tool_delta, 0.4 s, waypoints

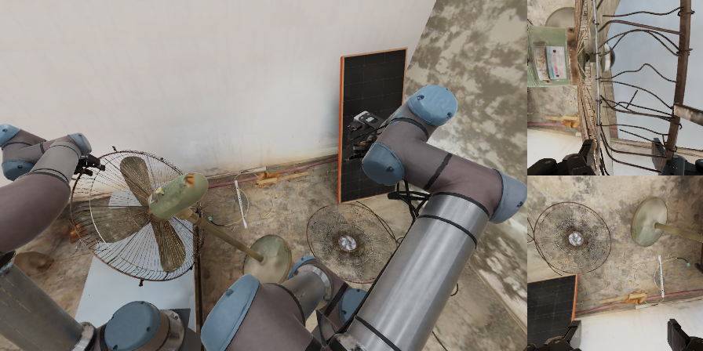R 293 491 515, -3 88 47, -100 -2 -3, 88. L -739 680 678, 26 89 36, -94 32 -12, 63. Camera 1294, -2 73 68, 100 3 0

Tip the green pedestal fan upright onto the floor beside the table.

L503464496498500502458
